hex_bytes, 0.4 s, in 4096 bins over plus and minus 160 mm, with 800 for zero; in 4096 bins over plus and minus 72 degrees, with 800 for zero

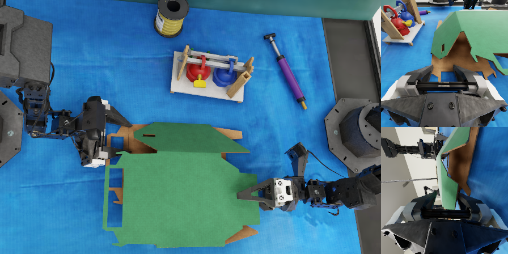R 297 816 108, -98 22 -1, 22 98 0, 55. L 32 878 245, 89 45 2, 2 0 -100, 55. Camera 892, 20 93 30, 98 -21 0

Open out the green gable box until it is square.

8188157E88058077F001A7E88047E77F97F1800033
